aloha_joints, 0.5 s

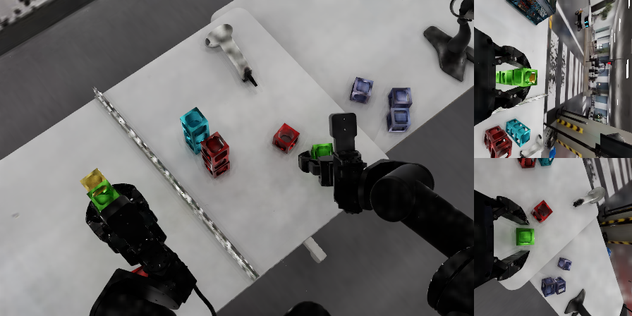R joints 18 -31 -3 -106 -69 32 -50, 367 -428 34, 47 -33 -82, -57 -82 0, 72. L joints -23 18 -50 -106 52 28 65, 533 22 209, 87 2 -50, 2 -100 0, 44. Camera 153 16 1167, 28 -23 -93, -64 -77 0
[-0.394, 0.317, -0.868, -1.845, 0.912, 0.488, 1.128, 0.46, 0.310, -0.544, -0.045, -1.849, -1.212, 0.566, -0.867, 0.75]

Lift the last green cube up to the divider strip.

[-0.417, 0.332, -0.909, -1.829, 0.939, 0.446, 1.142, 0.70, 0.298, -0.538, -0.028, -1.817, -1.191, 0.550, -0.839, 0.00]
